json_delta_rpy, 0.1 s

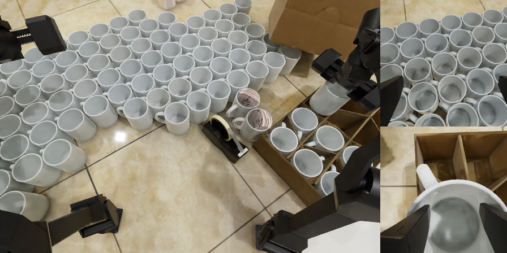R 415 -403 187, 31 -43 -85, -76 -65 5, 48. L 322 381 336, 66 32 -68, 44 -90 0, 86. Camera 32 0 642, 42 4 -91, 10 -99 1

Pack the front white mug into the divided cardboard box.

{"right": {"position": {"x": 1.1, "y": 2.0, "z": 1.0}, "rotation": {"roll": 0.0, "pitch": 0.8, "yaw": -0.1}, "grip": 0.92}}
